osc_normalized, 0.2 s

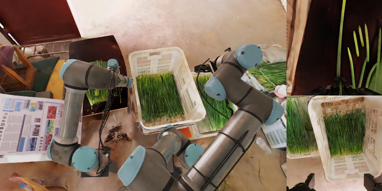R 377 -326 606, 47 3 -88, -1 100 3, 88. L 665 198 10, 0 0 -100, -25 97 0, 6. Camera -97 8 1248, 47 -3 -88, -2 -100 2

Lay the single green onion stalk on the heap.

[0.000, 0.000, 0.000, 0.000, 0.000, 0.000, -1.00, -0.001, 0.009, 0.183, 0.000, 0.000, 0.000, 0.87]
